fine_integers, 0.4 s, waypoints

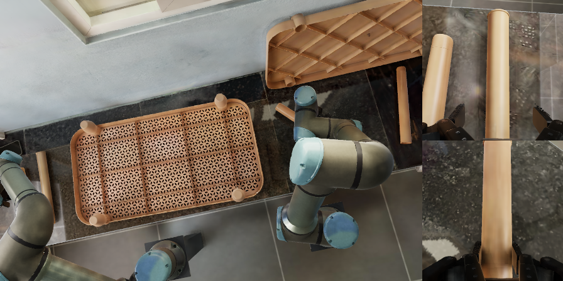R 402 -381 59, -21 -19 -96, -67 74 0, 41. L 365 956 68, -28 -2 -96, -7 100 0, 87. Camera 140 -49 1546, 20 7 -98, -21 -97 -11
40173,-38063,5885,10323,-26745,1495,4092,36526,95563,6803,969,-28504,147,8697

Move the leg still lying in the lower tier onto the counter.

40191,-38110,4402,10262,-26747,1468,129,36498,95543,6767,1075,-28517,112,8713
